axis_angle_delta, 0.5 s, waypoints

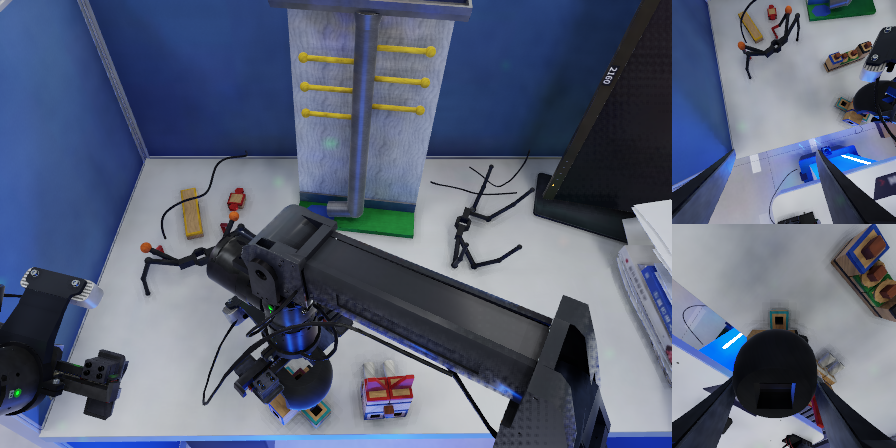R 249 37 119, -1 0 -100, 69 -73 -1, 76. L 222 266 216, 55 -16 -82, -28 -96 0, 80. Camera -2 2 703, 65 -3 -76, -3 -100 1

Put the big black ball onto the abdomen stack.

right position: 0.0 0.0 -1.4; rotation: -0.44 -0.80 0.41 0.3; gripper: 3.5
left position: 0.0 -0.1 -0.1; rotation: -0.31 -0.08 -0.95 0.7; gripper: 8.1
